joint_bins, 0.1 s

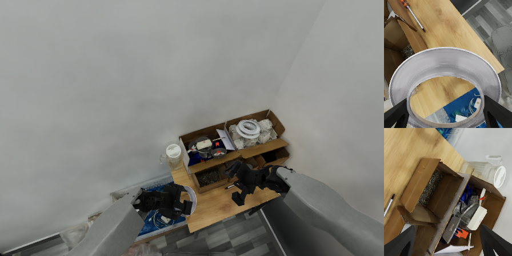R joints -3 -47 42 109 53 15 41, 422 -100 259, 29 55 -78, 45 64 62, 70. L joints -13 36 -29 -108 -35 3 52, 344 92 206, 17 -57 -80, -92 20 -34, 76. Torso joints -30. Base. Camera 158 57 998, 56 0 -83, 0 -100 0

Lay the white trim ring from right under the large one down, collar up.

127 126 131 128 142 130 123 237 132 126 122 128 120 136 133 169 128 128 128 128
